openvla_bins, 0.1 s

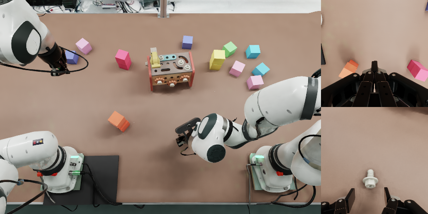R 127 142 1012, -20 -6 98, 87 -47 15, 56. L -393 -149 801, 0 35 94, -1 -94 35, 1. Camera 1040, 0 -35 -94

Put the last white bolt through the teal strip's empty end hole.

128 128 130 128 128 128 161 128 128 128 128 128 128 0
